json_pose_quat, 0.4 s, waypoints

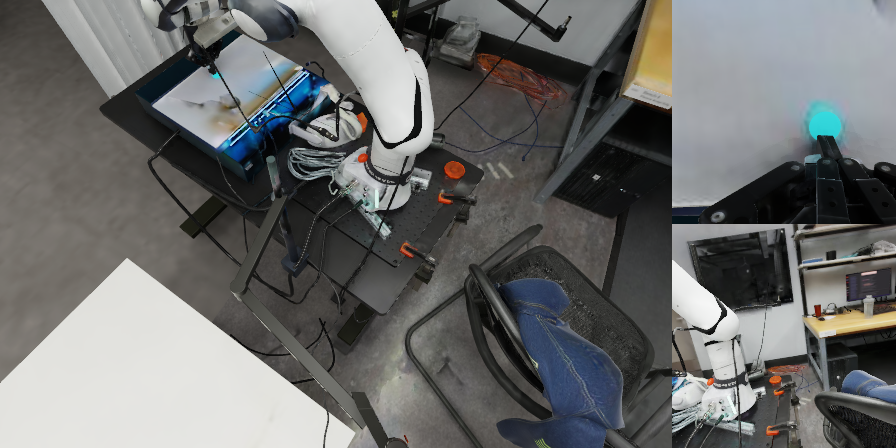R 643 25 163, -2 2 -100, 2 100 2, 1. Camera -252 569 977, 28 -37 -88, -80 -60 0
{"arm": {"position": [0.643, 0.025, 0.163], "rotation": [0.010, -0.008, -1.000, -0.009], "gripper": 0.001}}

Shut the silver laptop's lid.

{"arm": {"position": [0.650, 0.029, 0.151], "rotation": [0.001, 0.016, -1.000, -0.001], "gripper": 0.000}}
